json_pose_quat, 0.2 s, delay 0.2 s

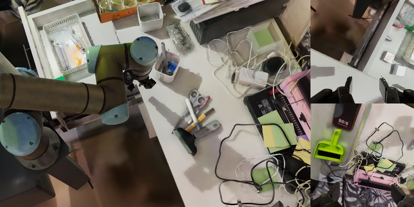R 378 -368 433, 47 1 -88, 0 100 1, 88. L 404 263 94, 0 19 -98, -13 97 19, 50. Camera 115 -175 1371, 21 24 -95, 76 -65 0
{"right": {"position": [0.378, -0.368, 0.433], "rotation": [0.243, 0.001, 0.970, 0.007], "gripper": 0.088}, "left": {"position": [0.404, 0.263, 0.094], "rotation": [0.006, -0.066, 0.993, 0.095], "gripper": 0.050}}

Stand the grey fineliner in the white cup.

{"left": {"position": [0.422, 0.183, 0.094], "rotation": [-0.040, 0.219, 0.964, 0.144]}}
